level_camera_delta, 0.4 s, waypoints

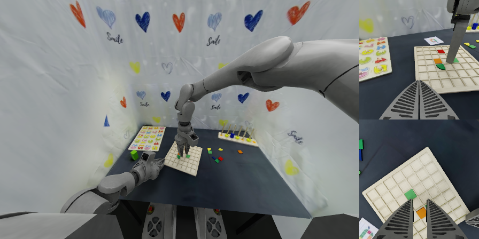R 26 541 430, 0 100 -1, -82 -1 -57, 31. L -105 556 391, 35 58 74, 90 1 -43, 0. Base. Camera 582, 0 54 84, 100 0 0

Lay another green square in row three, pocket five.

R621500528501549499501 L500500500500500500500 B500500500
